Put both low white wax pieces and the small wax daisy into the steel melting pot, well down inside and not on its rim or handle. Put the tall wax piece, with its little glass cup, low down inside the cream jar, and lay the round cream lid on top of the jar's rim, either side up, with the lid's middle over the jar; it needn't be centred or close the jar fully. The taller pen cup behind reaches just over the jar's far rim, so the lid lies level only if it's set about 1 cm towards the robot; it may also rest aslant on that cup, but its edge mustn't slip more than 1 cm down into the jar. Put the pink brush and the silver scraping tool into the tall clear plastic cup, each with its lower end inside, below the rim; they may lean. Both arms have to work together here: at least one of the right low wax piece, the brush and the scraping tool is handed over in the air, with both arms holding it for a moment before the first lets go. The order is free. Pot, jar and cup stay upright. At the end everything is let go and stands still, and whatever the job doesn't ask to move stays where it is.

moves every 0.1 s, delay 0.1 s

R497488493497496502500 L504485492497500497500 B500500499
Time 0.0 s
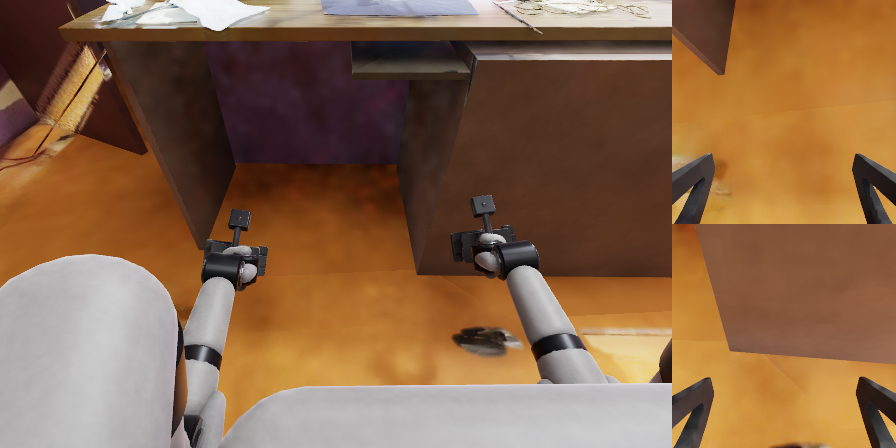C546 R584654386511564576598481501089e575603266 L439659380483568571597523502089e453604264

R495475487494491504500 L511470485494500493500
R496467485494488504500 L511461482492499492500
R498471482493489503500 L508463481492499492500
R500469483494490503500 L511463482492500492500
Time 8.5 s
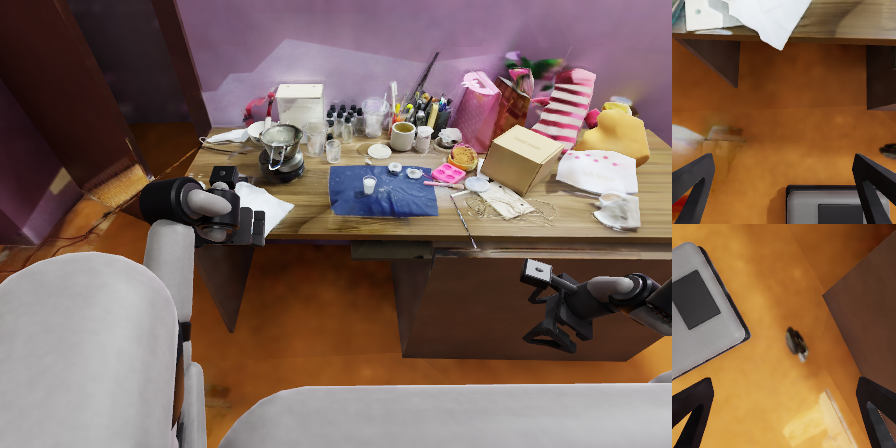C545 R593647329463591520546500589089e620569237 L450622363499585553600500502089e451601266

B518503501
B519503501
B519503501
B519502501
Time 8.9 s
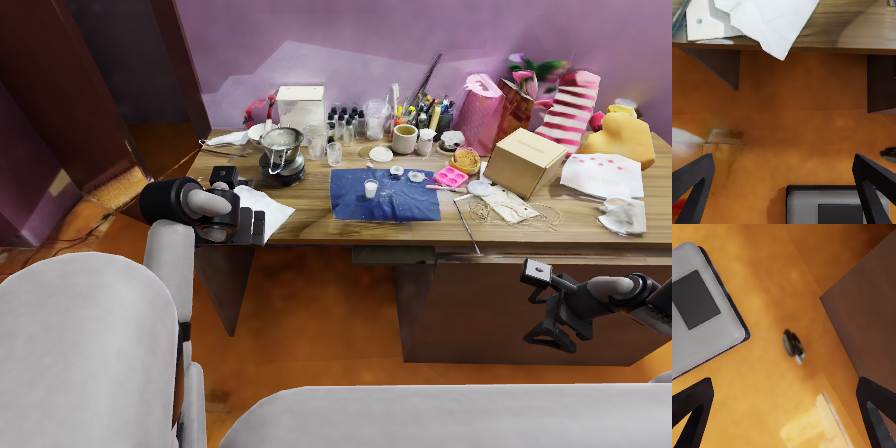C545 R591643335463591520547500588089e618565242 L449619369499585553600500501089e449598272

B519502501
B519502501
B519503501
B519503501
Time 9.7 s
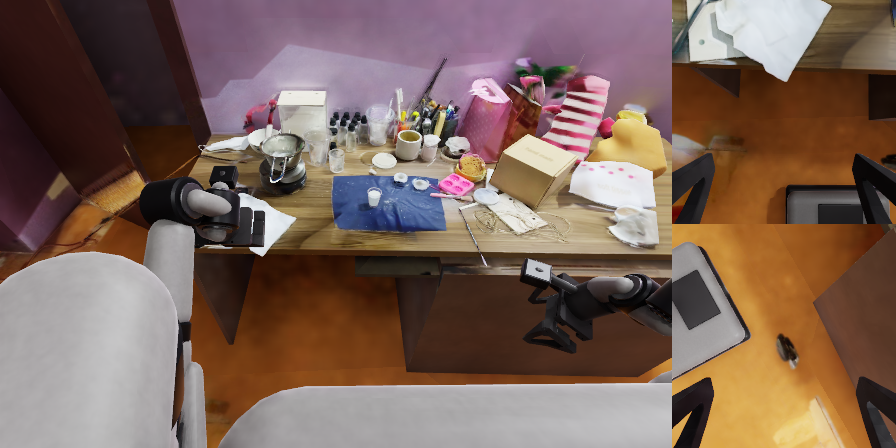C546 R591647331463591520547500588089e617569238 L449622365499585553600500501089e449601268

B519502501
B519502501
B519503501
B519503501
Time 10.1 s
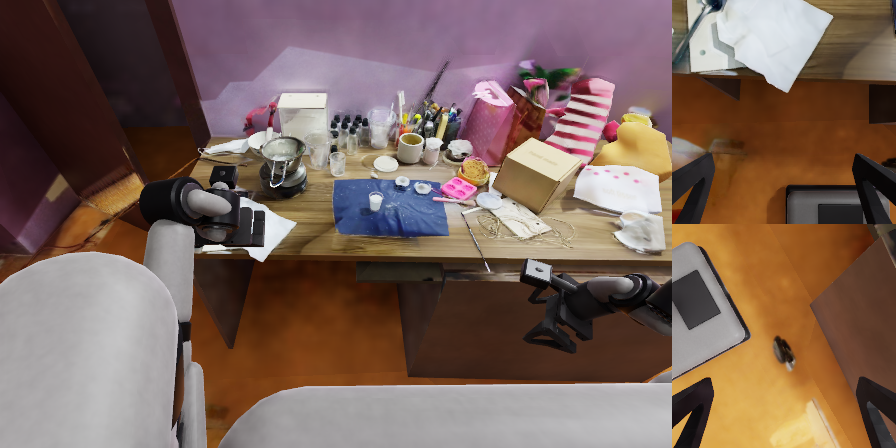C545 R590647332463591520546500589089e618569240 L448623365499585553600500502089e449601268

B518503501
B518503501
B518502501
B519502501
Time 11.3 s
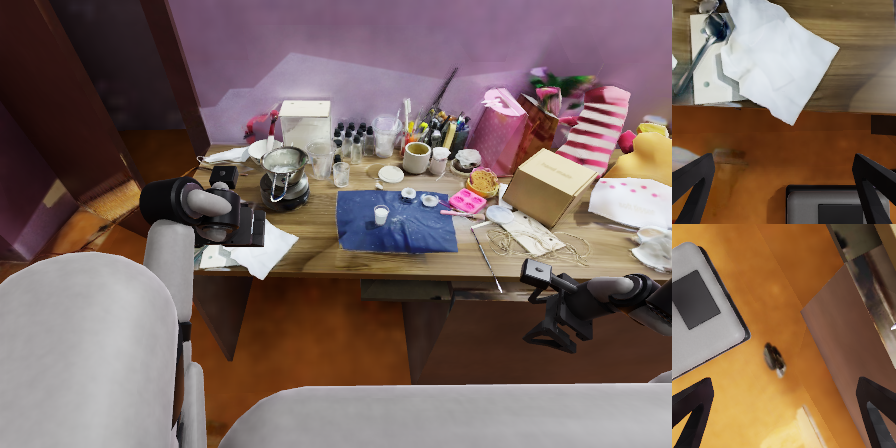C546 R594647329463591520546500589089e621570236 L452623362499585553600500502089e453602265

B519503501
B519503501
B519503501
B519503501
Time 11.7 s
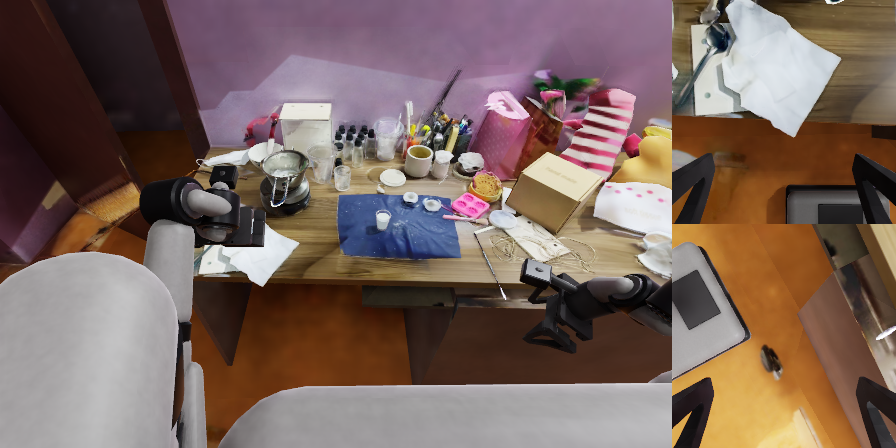C545 R592645337462591519546500589089e620567245 L449621369498585553600500502089e451600272

B519502501
B519502501
B519502501
B519502501
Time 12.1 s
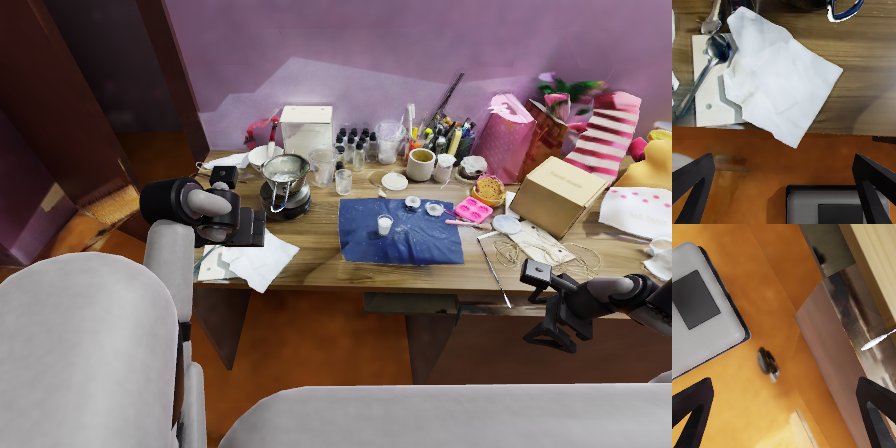C546 R591647331463591520547500589089e618569238 L449622365499585553600500501089e450601268

B518503501
B518503501
B518503501
B519503501
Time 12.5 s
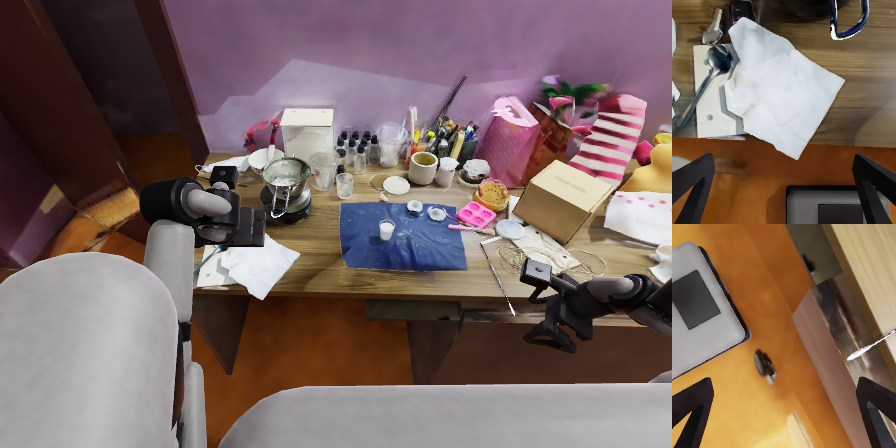C546 R591648329463591520548500588089e616570236 L449624364500585553600500500089e448603267

B519502501
B519502501
B519502501
B519503501
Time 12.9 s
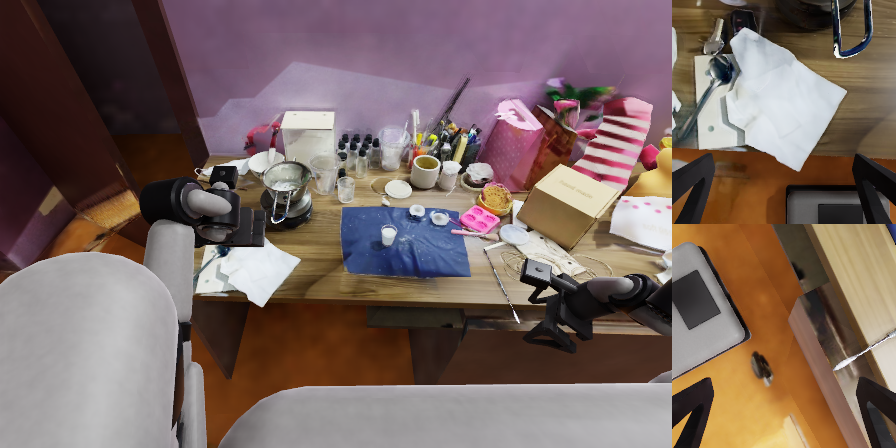C546 R592645330463591520546500589089e620567238 L450620362499585553600500502089e451599266

B519503501
B519503501
B519503501
B519502501
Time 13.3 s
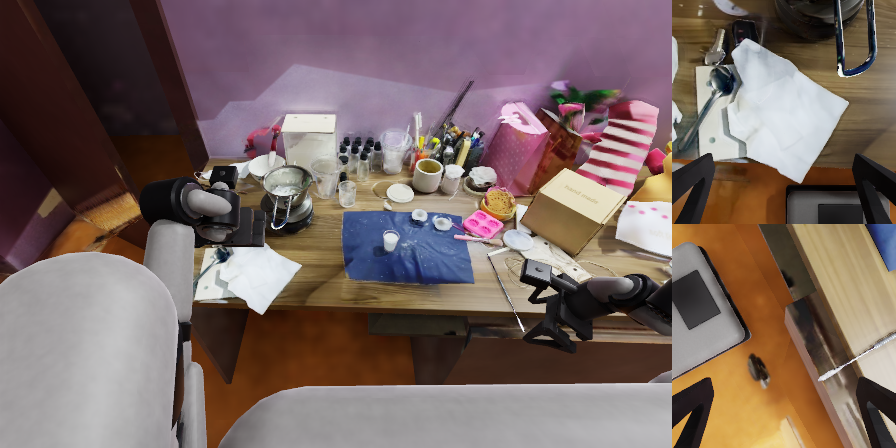C546 R595648330463591520548500588089e621570237 L453623365500585553600500500089e453602268

B519502501
B519502501
B519503501
B519503501
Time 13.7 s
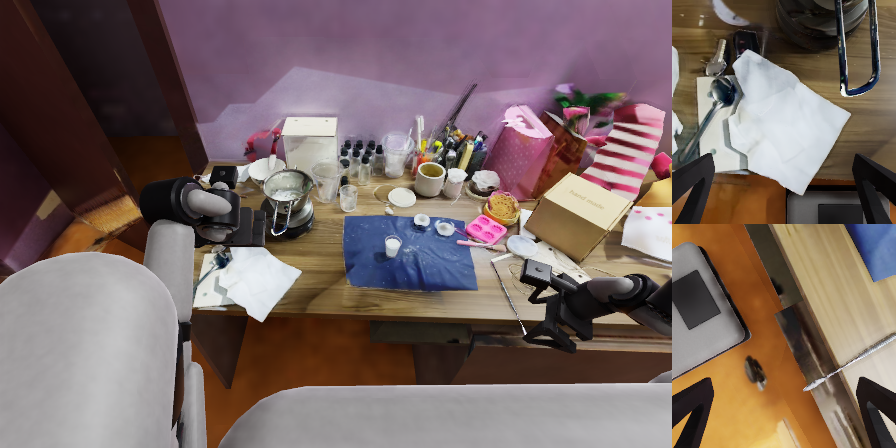C546 R589648329463591520547500588089e615570236 L447624363499585553600500501089e447603266

B519503501
B519503501
B519502501
B519502501
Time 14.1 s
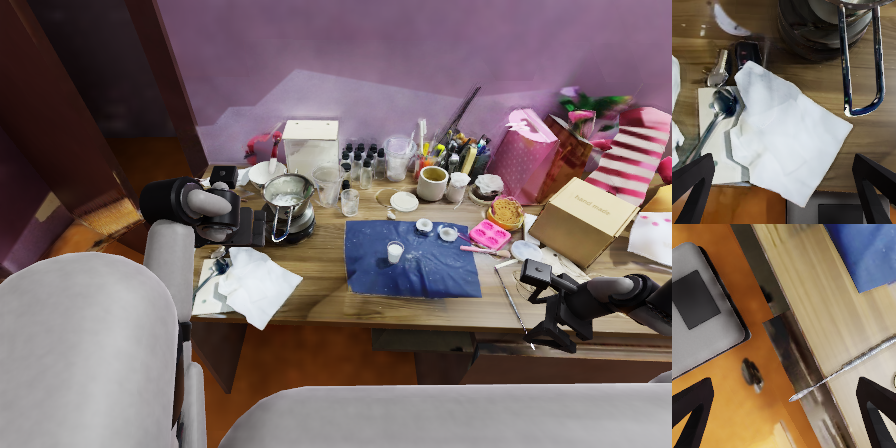C544 R590646331463591521549500587089e615569237 L449622368500585553600500499089e447601271

B518502501
B518503501
B518503501
B519503501
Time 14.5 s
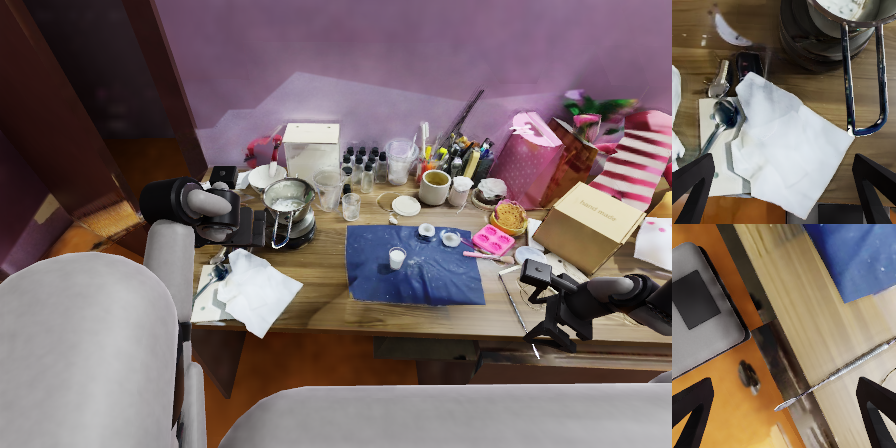C545 R592647330463591520547500589089e619569238 L450623364499585553600500501089e451602267

B519503501
B519502501
B519502501
B519502501
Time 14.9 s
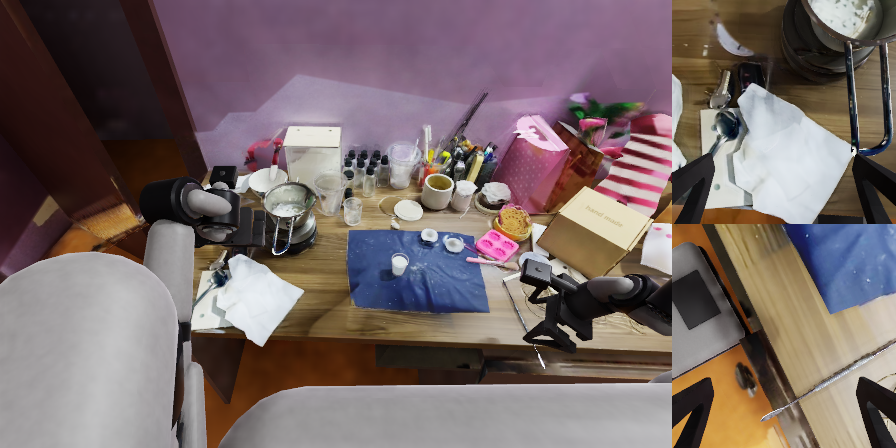C546 R593649330463591520547500588089e619571237 L451624365499585553600500501089e451603268

B519502501
B519503501
B519503501
B519503501
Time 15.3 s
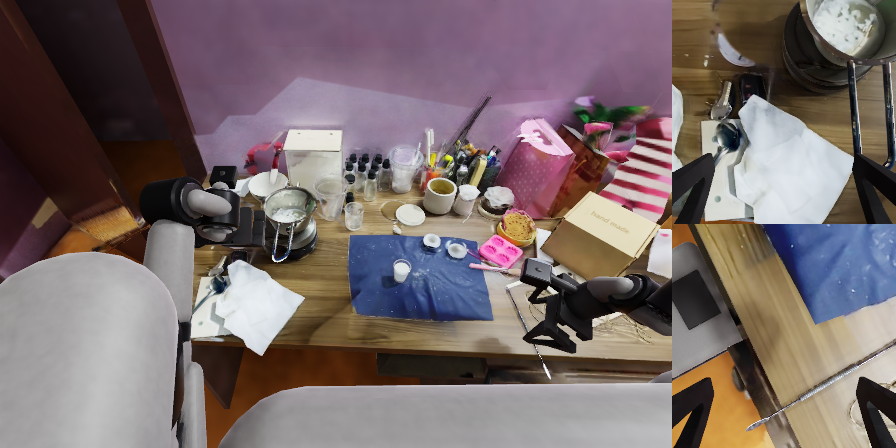C546 R591648330463591520546500589089e618570237 L449624363499585553600500502089e450602266

B519503501
B519502501
B519502501
B519502501
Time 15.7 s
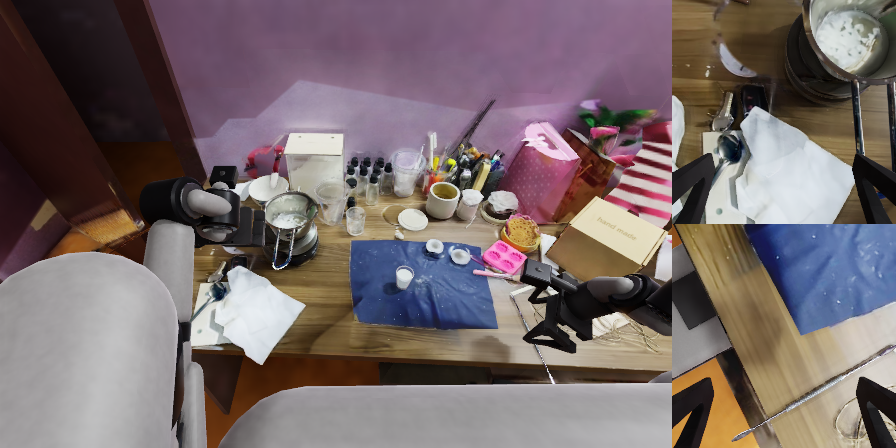C545 R587648328463591520547500588089e614570235 L445624362499585553600500501089e445602265

B519503501
B519503501
B519503501
B519503501
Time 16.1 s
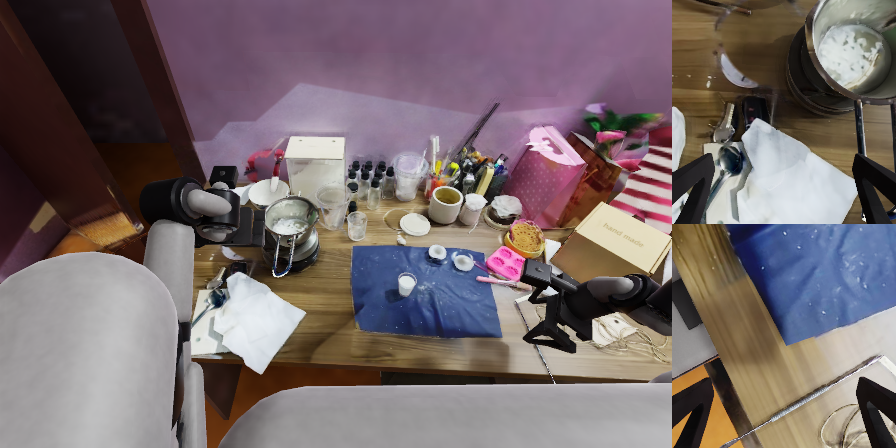C546 R588648332463591520546500589089e616570239 L446623364499585553600500502089e448602267

B518502501
B518502501
B518502501
B519503501
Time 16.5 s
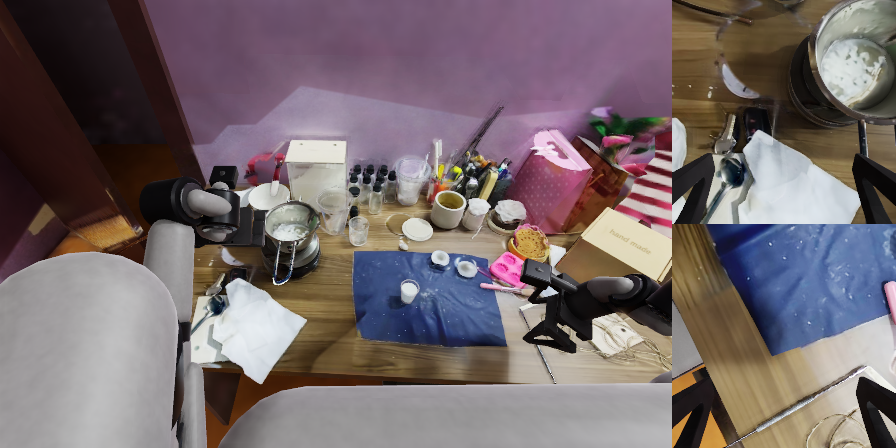C545 R592648332463591520547500588089e619570239 L450623366499585553600500501089e450602269

B519503501
B519503501
B519503501
B519502501
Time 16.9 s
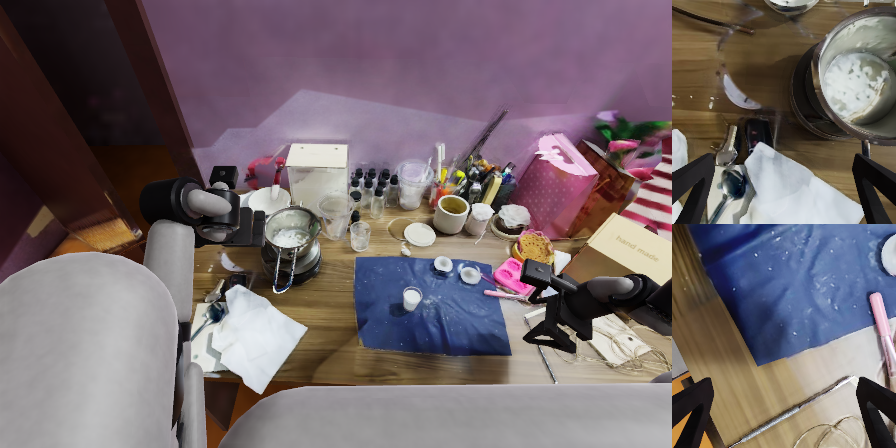C545 R592647331463591520546500589089e619569239 L450622365499585553600500502089e451601268

B519502501
B519502501
B519503501
B519503501
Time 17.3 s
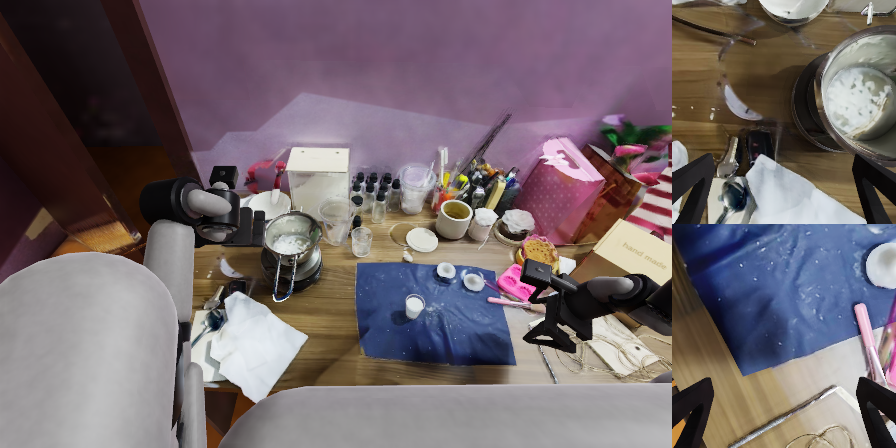C545 R592646329463591520546500589089e619568237 L450621363499585553600500502089e451600266

B519503501
B519503501
B519502501
B519502501
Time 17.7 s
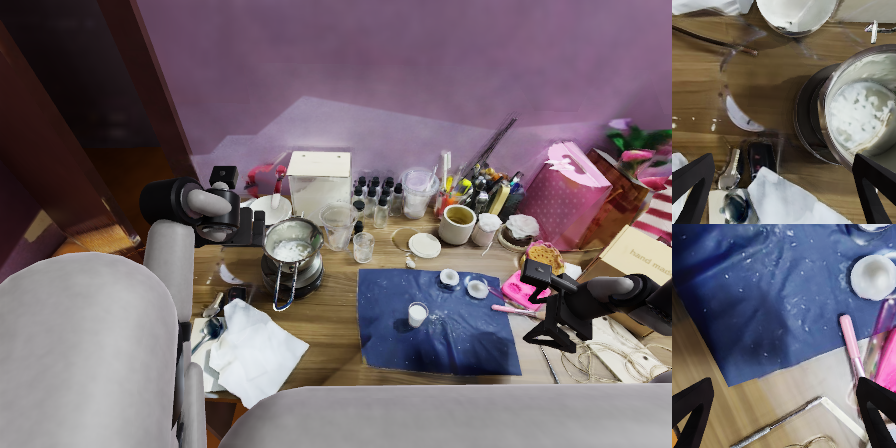C546 R591648329463591520546500589089e619570236 L449623362499585553600500502089e450602265

B519502501
B519502502
B519503501
B519503501
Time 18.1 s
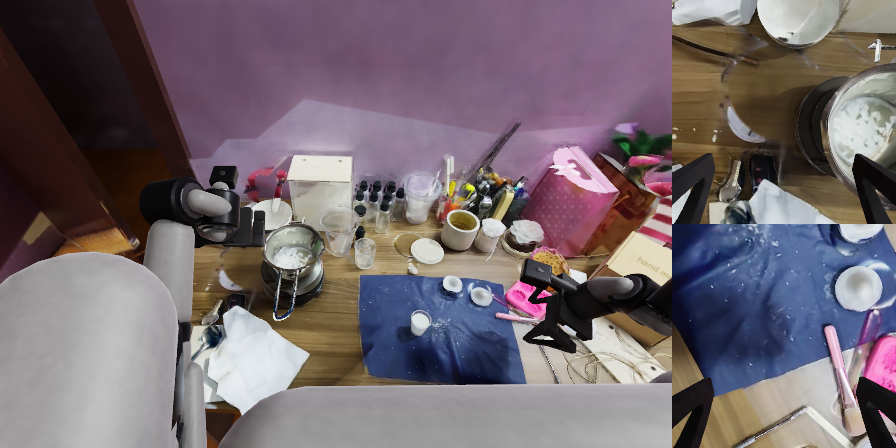C545 R594647331463591520547500588089e620569239 L452622365499585553600500501089e452601269

B519503501
B519503501
B518502501
B518502501
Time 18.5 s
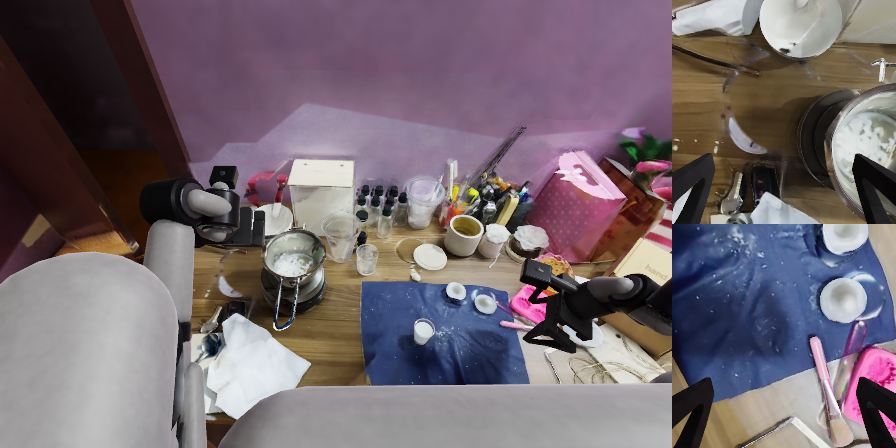C546 R591648329463591521548500587089e617570236 L450624365500585553600500499089e449602269

B518502501
B519503501
B519503501
B519503501
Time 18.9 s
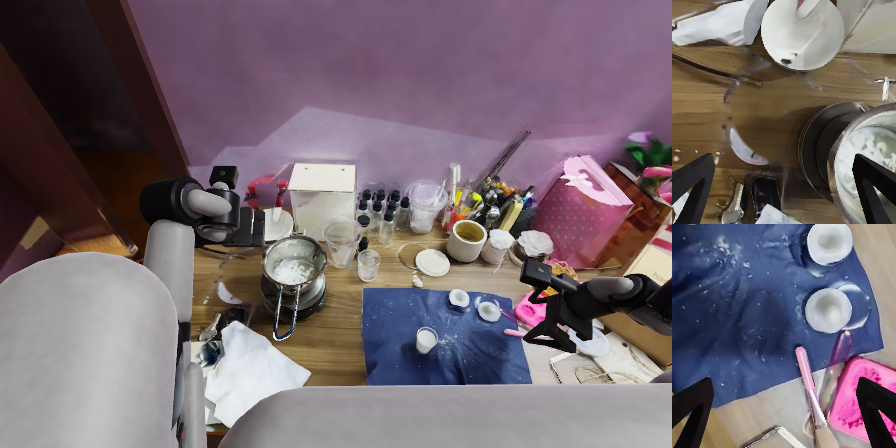C546 R589650334463591520547500588089e615572241 L447625368499585553600500501089e447604271

B519503501
B519502501
B514502501
B509501501
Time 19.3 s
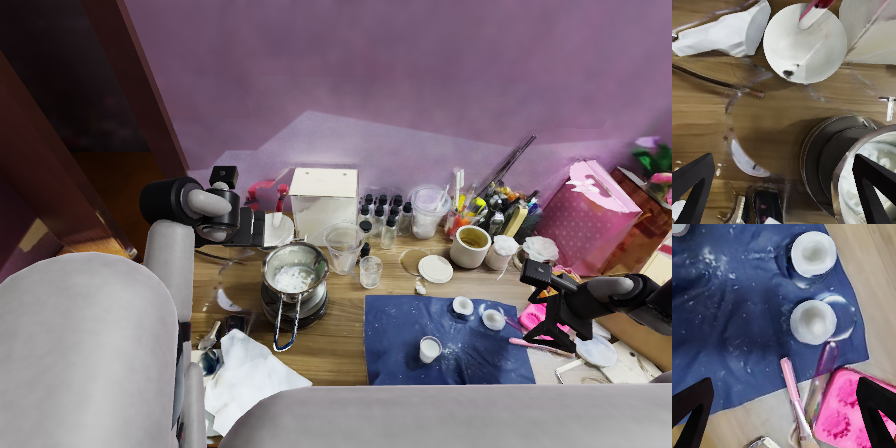C545 R589648334463591520547500588089e616571241 L447624368499585553600500501089e448603271

hold
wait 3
B505499502
B509497503
B513495504
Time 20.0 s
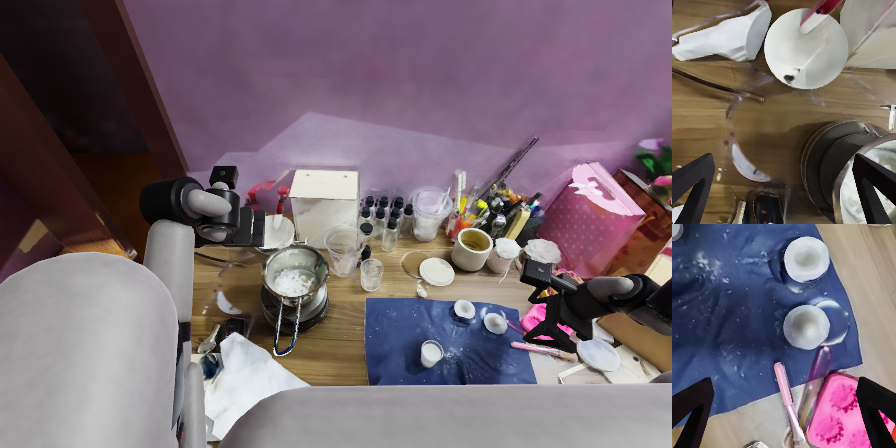C545 R595645332463591520547500588089e622567240 L453621366499585553600500501089e454599269

B516493505
B516492505
B512494504
B508496502
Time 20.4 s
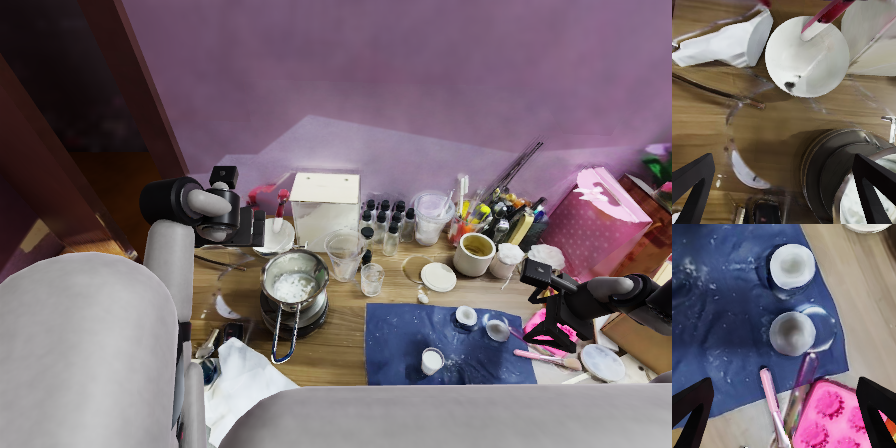C545 R594647331463591520546500589089e621569238 L451623364499585553600500502089e452601267

hold
hold
hold
hold
R497514502500500500477
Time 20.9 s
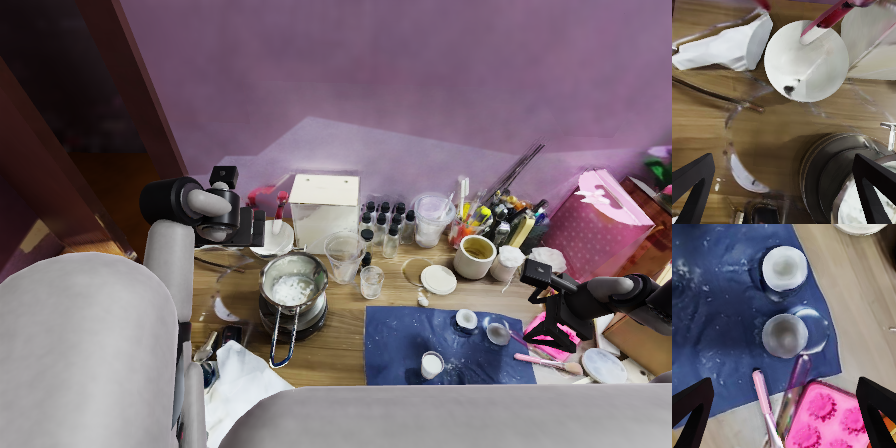C546 R591649328463591520546500589089e618571237 L449624361499585553600500502089e450603264

R494528504500500500477
R495529504500500500487
R497517513
R496511518504501499500
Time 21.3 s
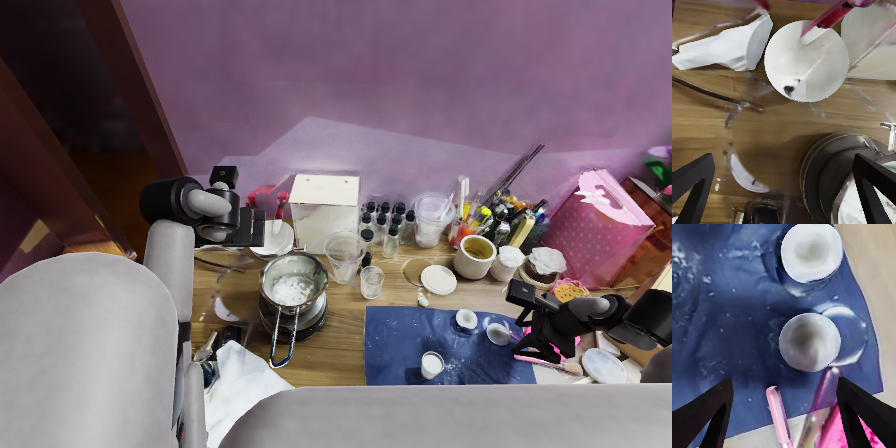C546 R589661327463591517546502589065e618571241 L449624361499585553600500502089e450603264

R492512512
R494508508
R494508504
R495506506
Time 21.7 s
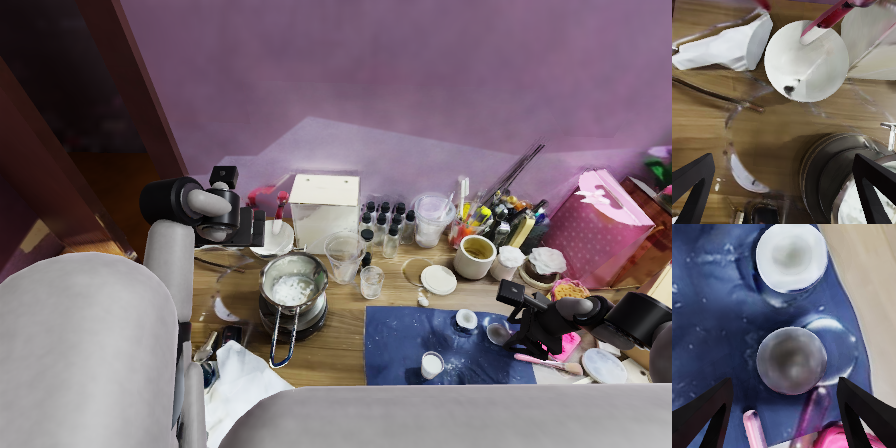C546 R587666329463591519547501588065e615576243 L449624361499585553600500502089e450603264

R495507505
R494506503
R494505503
R495505503
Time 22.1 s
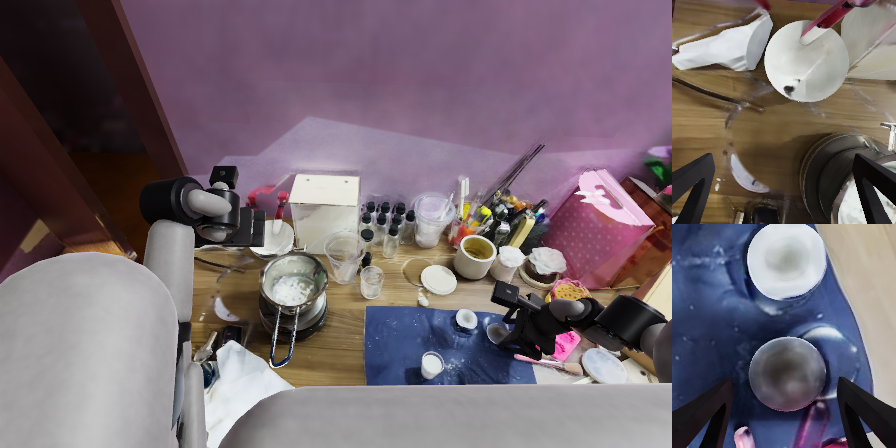C546 R586669330463591520547500588065e614579244 L449624361499585553600500502089e450603264

R495506503
R495504503
R496500502
R497499501
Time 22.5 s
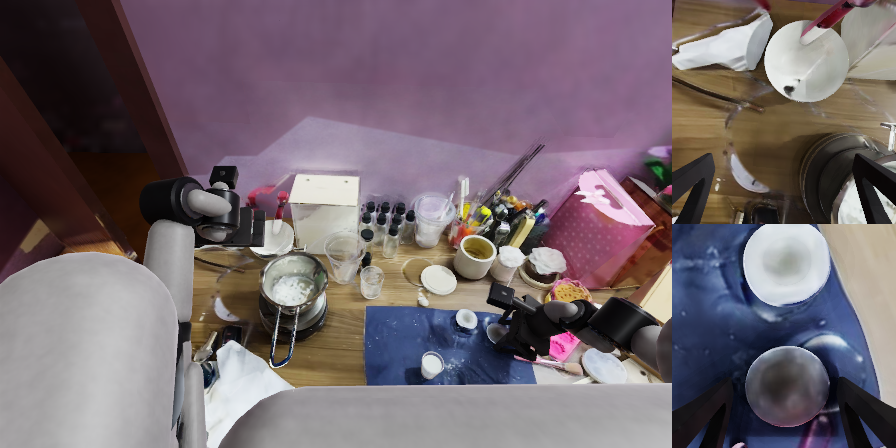C546 R585671331463591519547500588065e612580245 L449624361499585553600500502089e450603264

R497499501
R497499501
R497499501
R498499501
hold
R499499500500500500460
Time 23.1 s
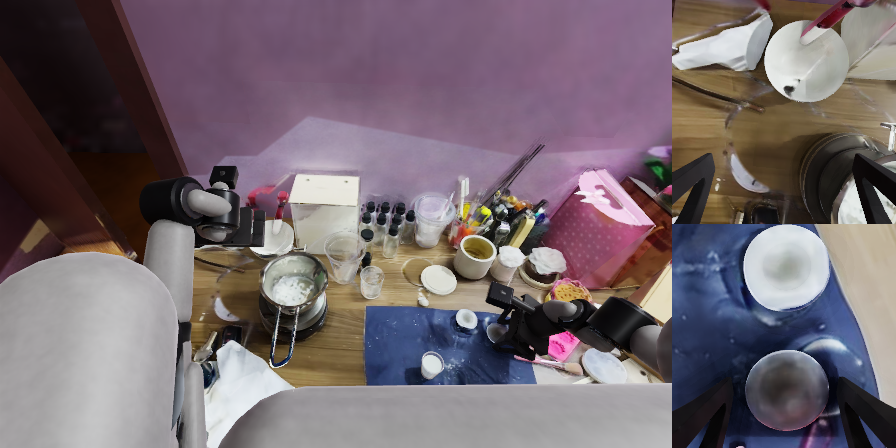C546 R584671331463591520547500588065e612581245 L449624361499585553600500502089e450603264

R500500499500500500460
R500500499500500500460
R500500499500500500460
R500499500500500500460
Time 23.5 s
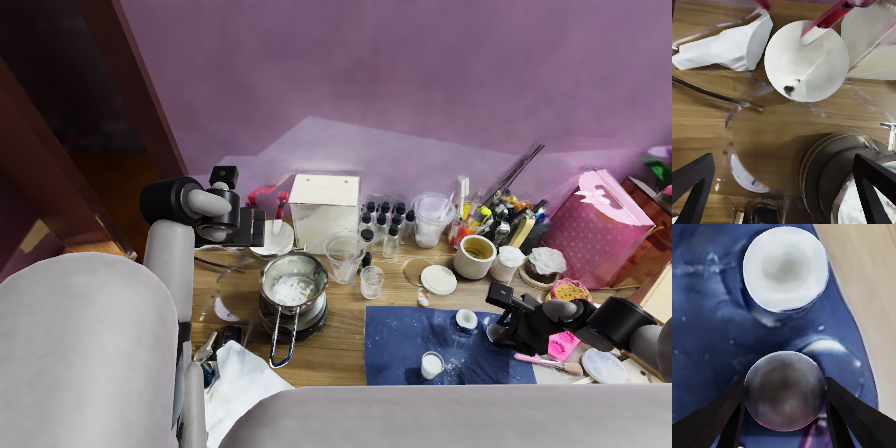C546 R584671331463591520547500588048e612581245 L449624361499585553600500502089e449603264

R500499500500500500460
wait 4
R500491500 L495498497503507499500
R500483500 L490497495505514497500
R495471502 L485496493506516498500
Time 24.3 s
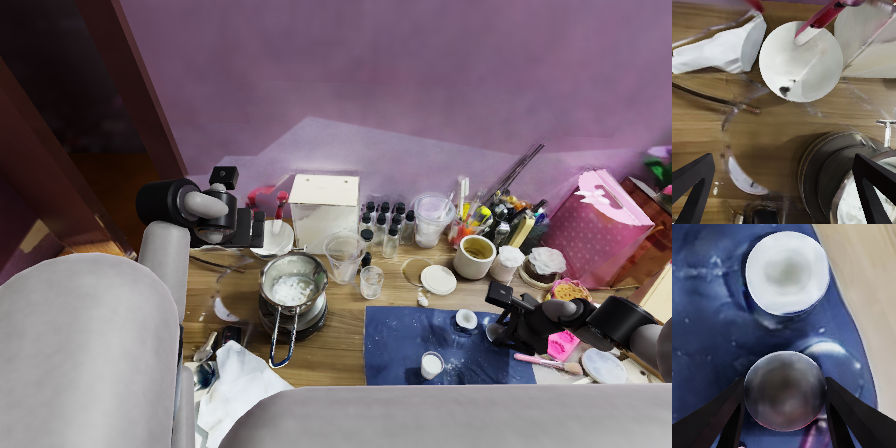C546 R583668332462590520546500589048e613579245 L448624361507583556600497492089e442600261

R491468501 L483497492505514499500
R488473500 L490497493504512499500
R482481501499499499490 L491498494503511499500
R474486501 L493497495504512498500
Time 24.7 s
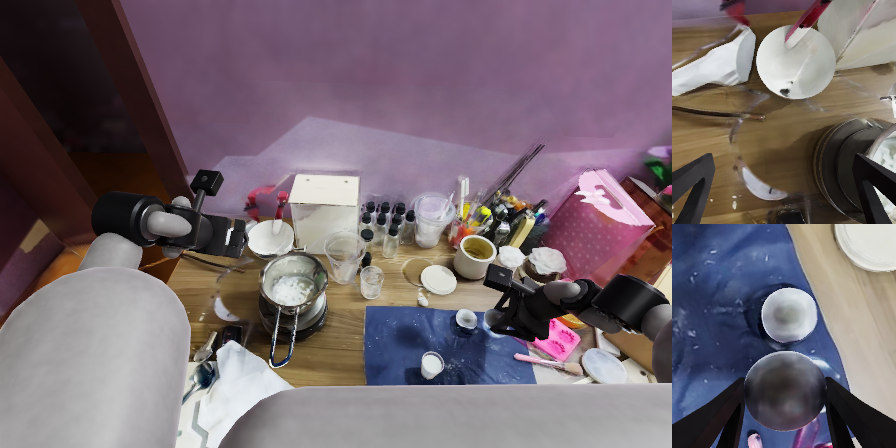C546 R579658332463591519546500589048e616575245 L443623359518579559597496475089e426592252

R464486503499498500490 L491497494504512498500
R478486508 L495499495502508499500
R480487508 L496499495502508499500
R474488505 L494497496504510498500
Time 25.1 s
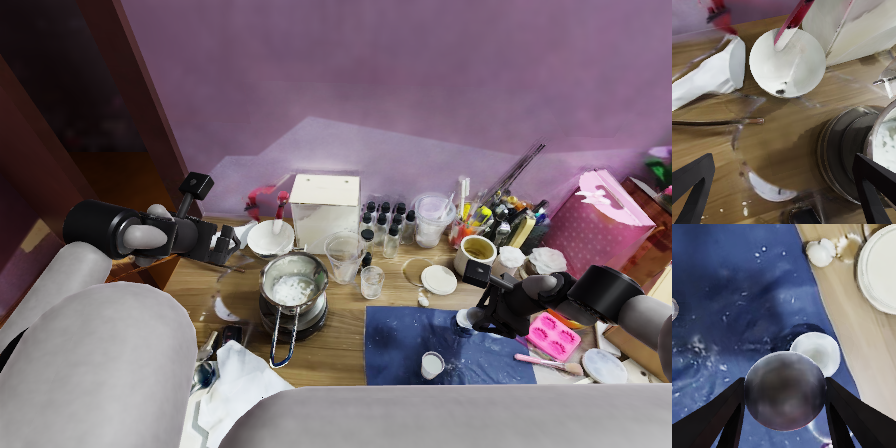C546 R569654333464591518545501589048e614576248 L441623357528575560593495463089e419585247

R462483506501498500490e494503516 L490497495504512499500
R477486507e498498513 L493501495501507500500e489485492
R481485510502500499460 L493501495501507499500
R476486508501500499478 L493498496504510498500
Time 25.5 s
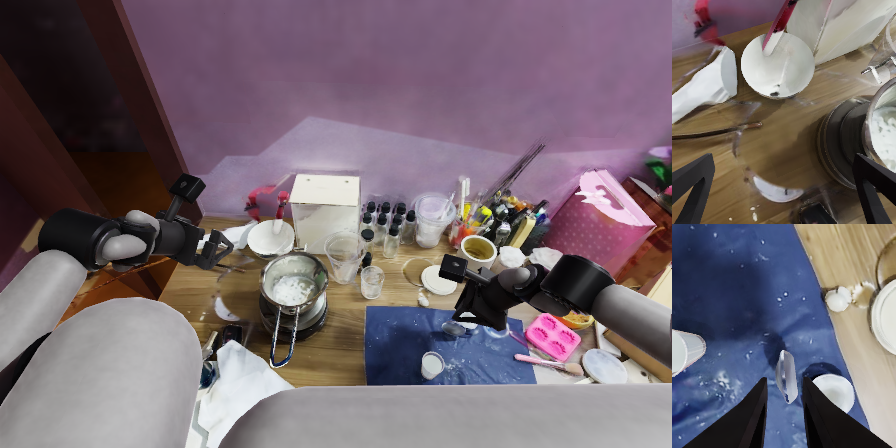C546 R558650334464592517543500590001e612578252 L439622356537572559587495451089e415581243

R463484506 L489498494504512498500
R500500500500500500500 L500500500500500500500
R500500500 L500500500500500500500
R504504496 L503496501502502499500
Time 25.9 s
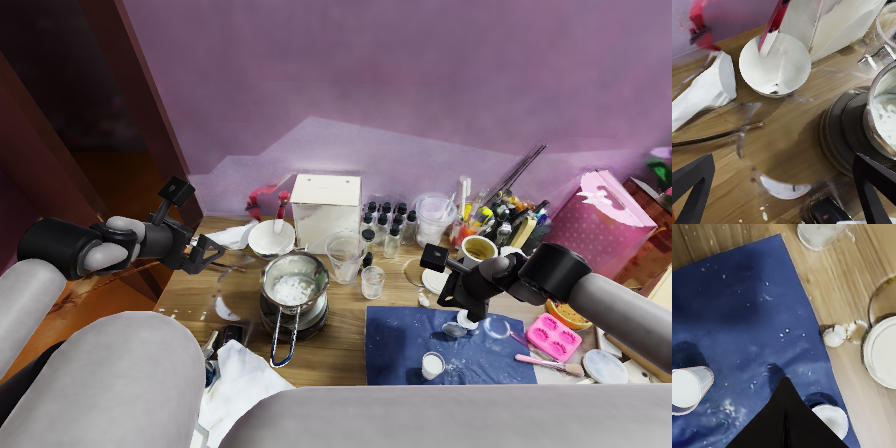C546 R553647336464592519543498590000e610580255 L437622355541570558584495446089e414578241

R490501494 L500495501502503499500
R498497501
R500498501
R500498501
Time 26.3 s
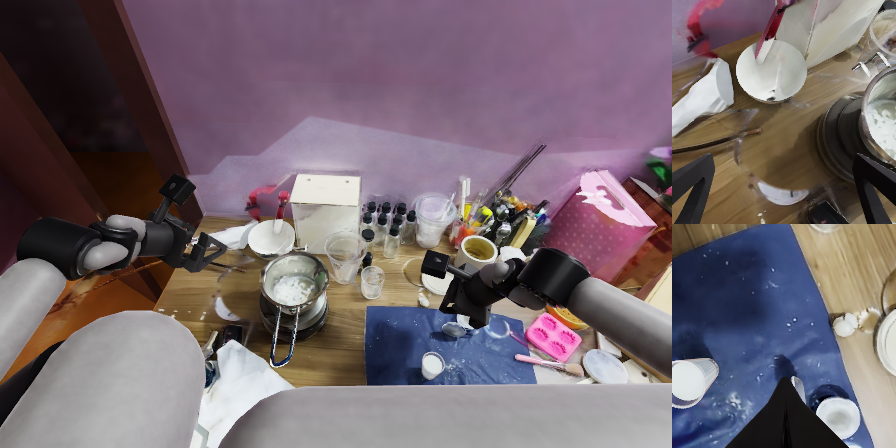C546 R550649333463592516542501591000e610580255 L437621355543568559583495444089e414579241

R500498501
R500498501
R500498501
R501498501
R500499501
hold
